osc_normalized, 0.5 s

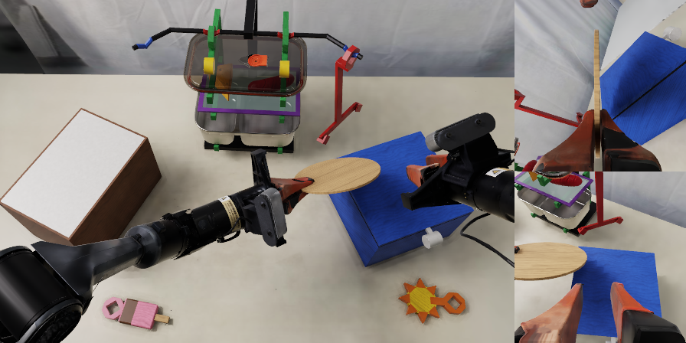R 323 -270 273, 65 29 -70, 42 -91 2, 29. L 335 -101 196, 46 -88 -13, -62 -22 -75, 4. Camera -20 -20 849, 50 0 -86, 1 -100 0

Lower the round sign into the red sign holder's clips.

[0.002, -0.009, 0.001, 0.000, 0.000, 0.000, 0.42, -0.052, 0.199, 0.086, -0.112, 0.378, 0.151, 1.00]
